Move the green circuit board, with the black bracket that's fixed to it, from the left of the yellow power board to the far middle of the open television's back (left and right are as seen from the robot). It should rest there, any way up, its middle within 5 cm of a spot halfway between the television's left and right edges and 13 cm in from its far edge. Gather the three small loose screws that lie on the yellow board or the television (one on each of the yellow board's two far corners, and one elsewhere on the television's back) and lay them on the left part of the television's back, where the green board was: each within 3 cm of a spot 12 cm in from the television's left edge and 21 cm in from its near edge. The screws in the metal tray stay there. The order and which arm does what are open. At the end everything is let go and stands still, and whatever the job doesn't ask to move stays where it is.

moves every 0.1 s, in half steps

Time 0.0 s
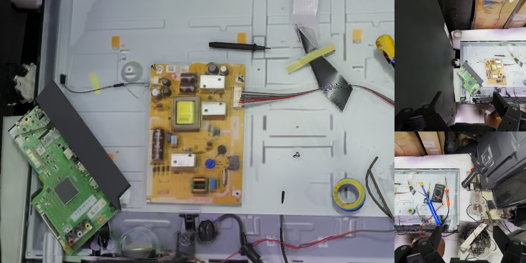C573 R579643260503589545600498498088 L398640268504588548600498496087

L507534517494490497495
L513566535486482497495
L523612558476470494487
L526632571472464494492
L531648577471458491485
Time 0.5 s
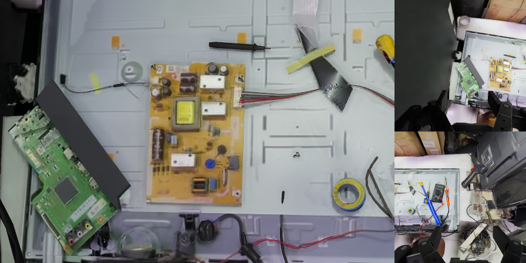C573 R579643260503589545600498498088 L402660279499594535599495516073

L531648577471458491492
L531648577471460491484
L529648577471460491491
L529646577471458491483
L530646575469458491492
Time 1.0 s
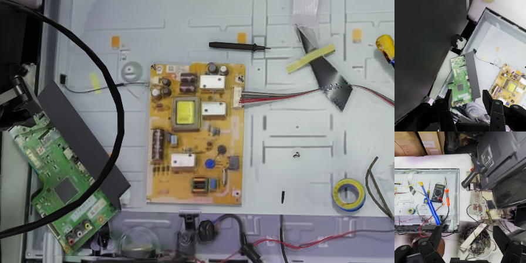C573 R579643260503589545600498498088 L409695296498599511587496549053

L525636562474466494489
L518624548480474496500
L510606527490486497500
L507594517496494500500
L504556504
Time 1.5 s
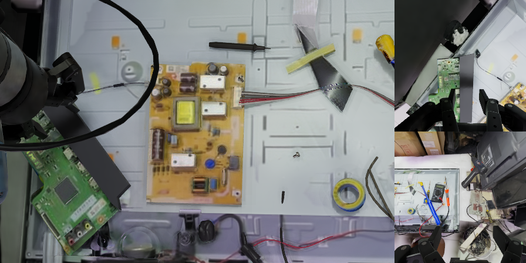C573 R579643260503589545600498498088 L412720304500600500579500562046

L502524502
hold
hold
L500516500
L500532498500502500500
L500546498
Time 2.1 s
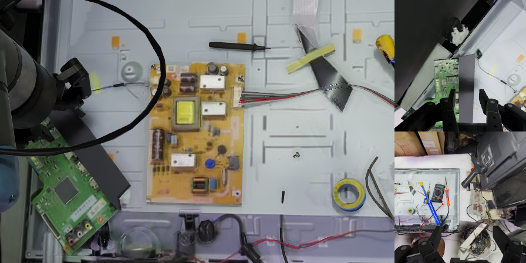C573 R579643260503589545600498498088 L413725304500600500579500561046

L500548498
L500540500
L500528500
L500516500
L500510498
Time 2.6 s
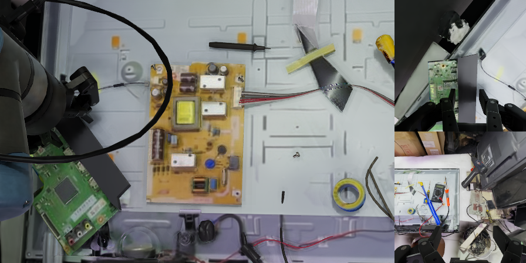C573 R579643260503589545600498498088 L413732304500600500579500561046

L500504498
hold
L500502500500500500460
L500502500500500500460
L500500500500500500460
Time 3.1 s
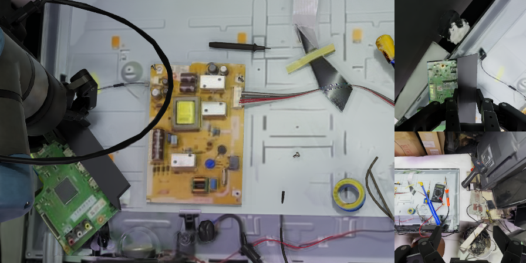C573 R579643260503589545600498498088 L413732304500600500579500561033

L500500500500500500466
L500500500500500500466
L500500500500500500466
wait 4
L500490500
L500480500
L500456500
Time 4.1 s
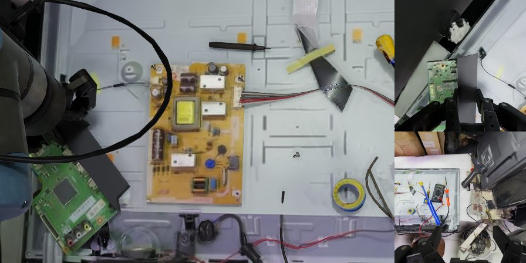C573 R579643260503589545600498498088 L413730304500600500579500561033

L500436502
L509432507500504500490
L521440512500510500490
L560466527500524500490
L591484538502536500490
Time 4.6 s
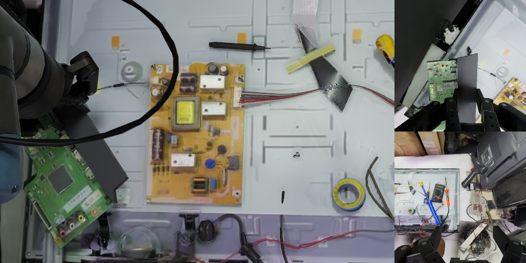C573 R579643260503589545600498498088 L419719307500600500585500553033

L597498539502536500490
L580498531500530500490
L543498518500516500490
L517498510500508500490
hold
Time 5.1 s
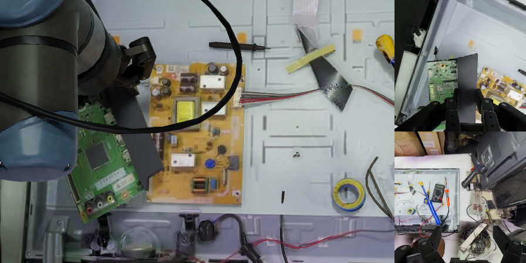C573 R579643260503589545600498498088 L432719312500600500592500538033

hold
hold
L529498513500502500490
L560498525500506500490
L601500539498510502490
L621500545498512502490
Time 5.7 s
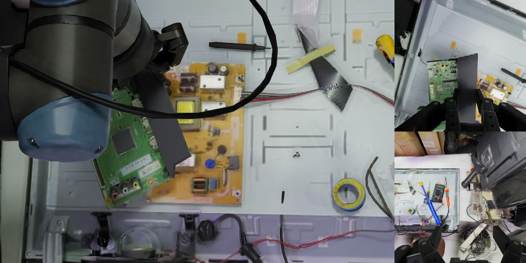C573 R579643260503589545600498498088 L444718317499600499594501534033

L632500550498514502490
L634500550498514502490
L632500552498514502490
L634500550498514502490
L632500550498514502490
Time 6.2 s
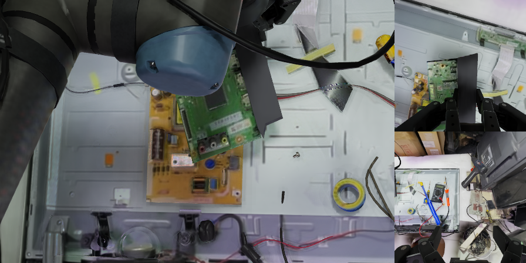C573 R579643260503589545600498498088 L475718329498600498597503524033

L634500550498514502490
L626504547498512502490
L619506545498512502490
L582526529498508502490
L553544519
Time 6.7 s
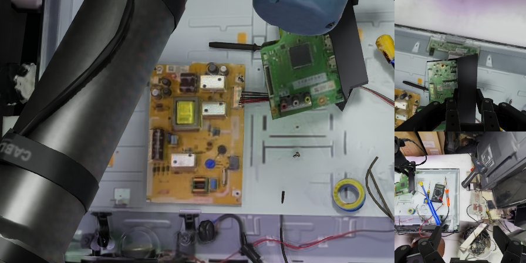C573 R579643260503589545600498498088 L500720338496600497599504515033

L520558506
L510556503
L500542500
L500528498
L502512500
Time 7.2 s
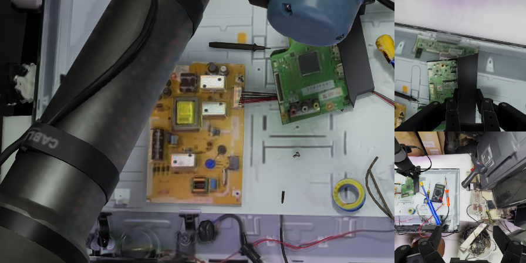C573 R579643260503589545600498498088 L501730339496600497599504515033

L500508498
L500506498500502500514
L502504500500502500512
L502502500500500500512
L502500500500500500507
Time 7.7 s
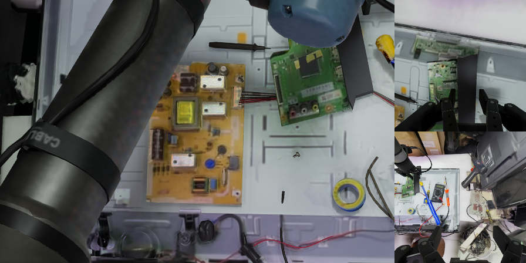C573 R579643260503589545600498498088 L501731339496600497599504515045

hold
hold
hold
hold
L498470498
L499440494
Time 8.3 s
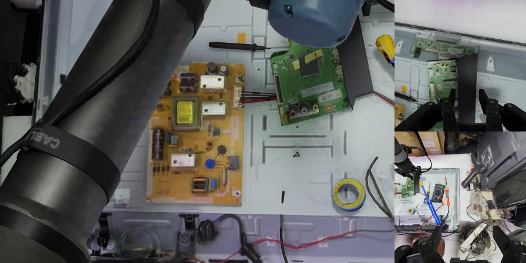C573 R579643260503589545600498498088 L501728338496600496599505514045

L484438458502520498493
L472458425502542498493
L459482392502560496487
L458490386500564496493
L455496378503564494486
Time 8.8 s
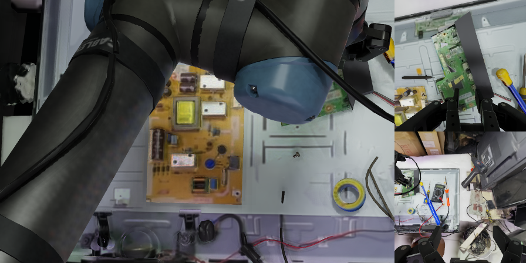C573 R579643260503589545600498498088 L494722318497600498597502477031

L454496382502564496492
L454498384502562496487
L456500388500562496493
L469522423500542496493
L484544458500522498500
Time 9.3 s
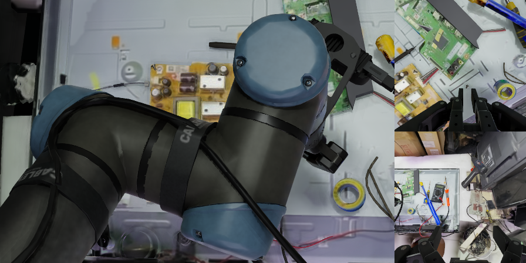C573 R579643260503589545600498498088 L485725295500600500578500438017

L495538492
L496518496
hold
hold
L500512500
L502524500
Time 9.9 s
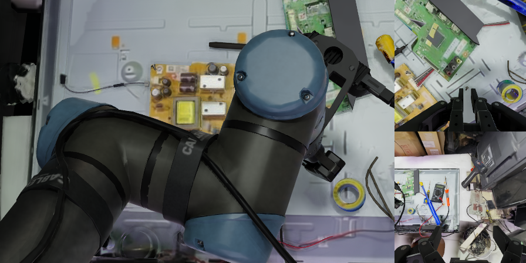C573 R579643260503589545600498498088 L485729294500600500578500437017

L502528500
L500522500
L500512500
L500508500
hold
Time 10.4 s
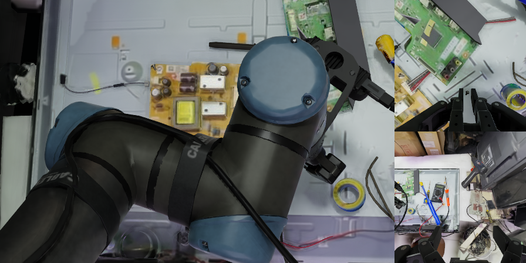C573 R579643260503589545600498498088 L485733294500600500578500437017

hold
L500502500500500500483
L500502500500500500483
L500500500500500500485
L500500500500500500493
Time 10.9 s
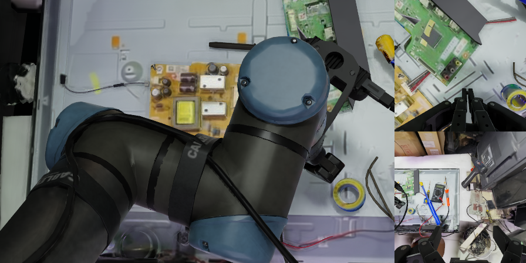C573 R579643260503589545600498498088 L485733294500600500578500437006

L500500500500500500493
L500500500500500500493
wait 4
L500490500
L500478500
L500454500
L500436502
L500444502
L500460502
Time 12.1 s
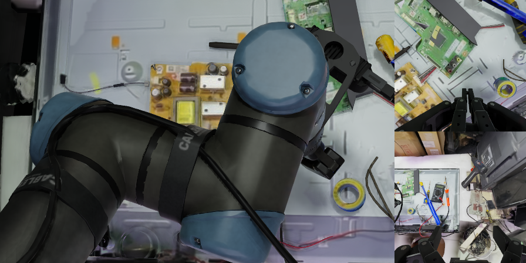C573 R579643260503589545600498498088 L485724293500600499578500437006

L502480502
L502488502
L500496502
L500496502
L500496502
L500496502
L500496502
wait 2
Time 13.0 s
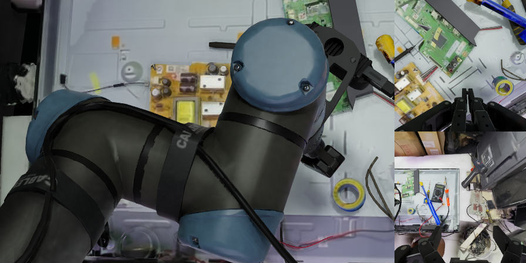C573 R579643260503589545600498498088 L485722294500600500578500437006

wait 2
L465500505500488500493
L431500510500478500493
L386502516500462500493
L366502520500456500493
L352502521500452500493
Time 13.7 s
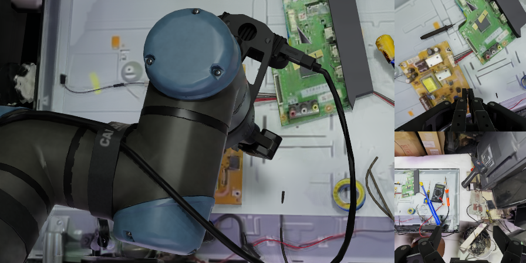C573 R579643260503589545600498498088 L464722297500600500590500457006

L352500521500452500493
L352500521500452500493
L352500521500452500493
L378518517500460500493
L405532512500468500493
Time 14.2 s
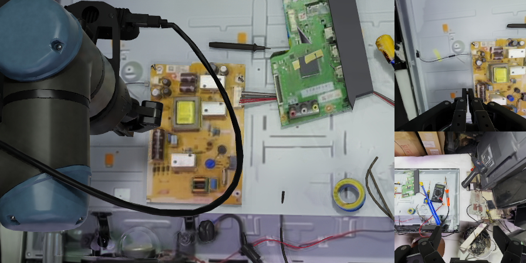C573 R579643260503589545600498498088 L432723302500600500600500492006

L451554506500482500493
L478562500500492500493
L500550498
L500528498
L500512498
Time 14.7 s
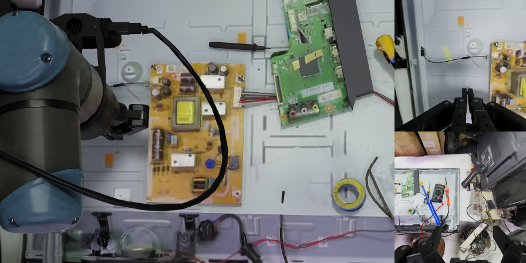C573 R579643260503589545600498498088 L428732303500600501600500497006

L500510498
L500508498498500500514
L500506498498500500511
L500504498498500500511
hold
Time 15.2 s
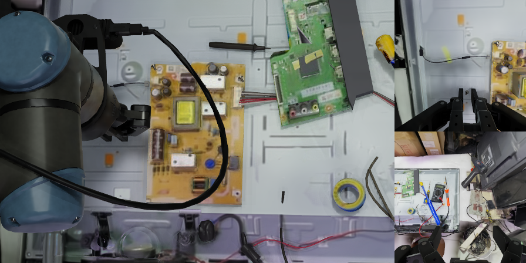C573 R579643260503589545600498498088 L428733302500600500600500497017

hold
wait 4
L502466500
L502434500
L548426522502500504500
L595446540501498510500
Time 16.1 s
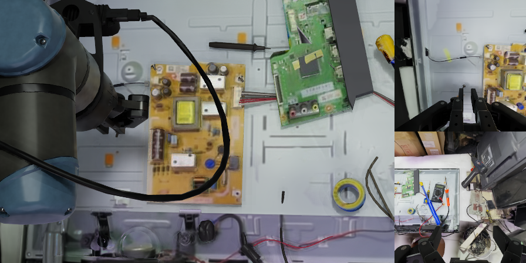C573 R579643260503589545600498498088 L432723304498600500600502498017

L636476556501496514500
L638494556501496514500
L640506556501496514500
L638504556501496514500
L603522541499496512500
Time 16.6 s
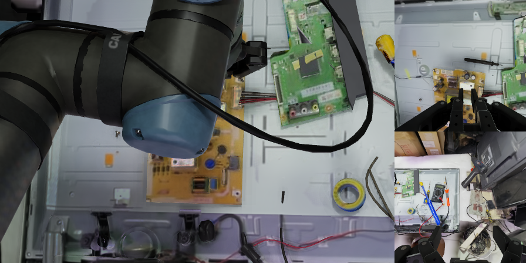C573 R579643260503589545600498498088 L463722318487599500599513501017

L568538526499498508500
L527534508
L514512503
hold
hold
L502512500
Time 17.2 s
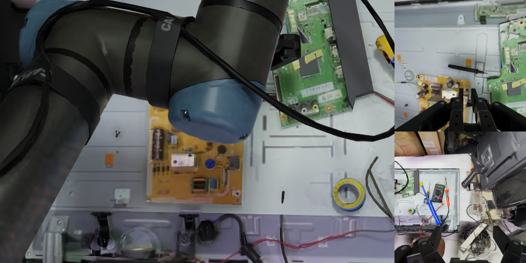C573 R579643260503589545600498498088 L469727320484599499599516502017

L500524500
L500528498
L500522498
L500514498
L500510500
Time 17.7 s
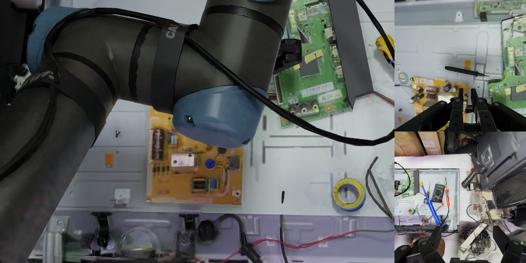C573 R579643260503589545600498498088 L469731320484599500599516502017

L500506498
hold
L500500500500500500483
L500500500500500500483
L500500500500500500484
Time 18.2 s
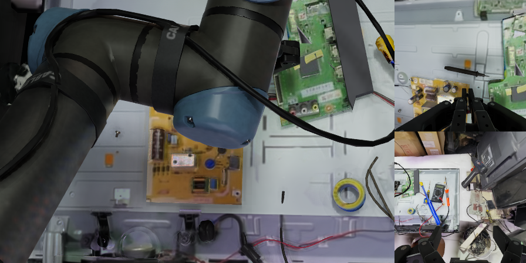C573 R579643260503589545600498498088 L469731320484599500599516502006

L500500500500500500493
L500500500500500500493
L500500500500500500493
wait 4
L500492500
L500482500
L500462500
L500446502
L500450502
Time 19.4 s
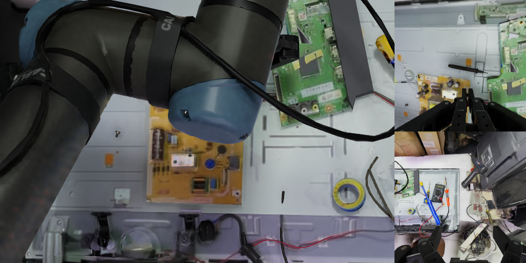C573 R579643260503589545600498498088 L469725320484599499599516501006

L500464500
L500482500
L502490500
L502496502
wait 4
L473498490500500496493
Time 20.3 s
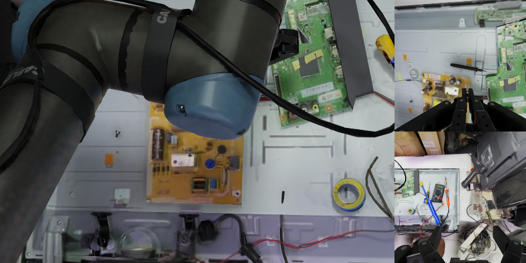C573 R579643260503589545600498498088 L468722320485599499599515501006

L444498479501502494493
L403498465501502490493
L385498460501504490493
L371498455501504488493
L371500455501504488493
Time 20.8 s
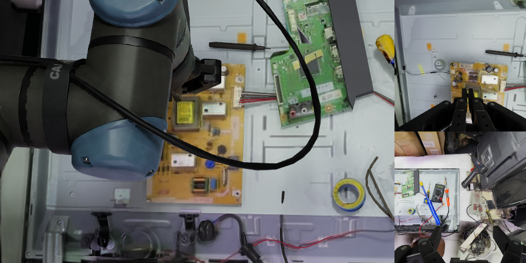C573 R579643260503589545600498498088 L445722311492600500600508499006

L371500455499502488493
L373500455499502488493
L400518467501502490493
L428536478501502492493
L466552493
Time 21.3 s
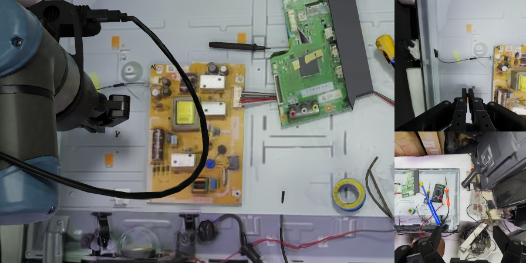C573 R579643260503589545600498498088 L423726303500600500600500497006

L484558499
L500542502
L500526500
L500510498
L500508498
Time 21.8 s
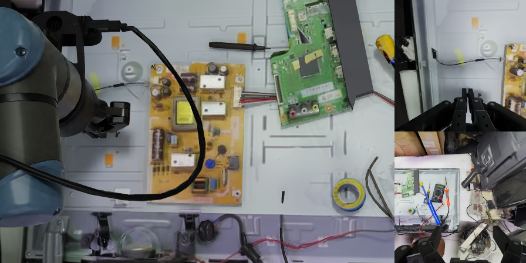C573 R579643260503589545600498498088 L422732304500600500600500497006

L500504498500500500514
L500504500500500500511
L500504500500500500511
hold
hold
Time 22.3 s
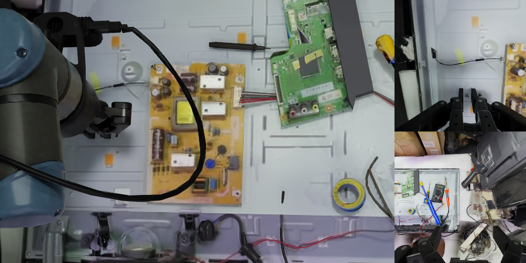C573 R579643260503589545600498498088 L422733304500600500600500497017

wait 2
L500470500
L500438500
L529428535500498500500
L560442570500496500500
L586474596500494500500
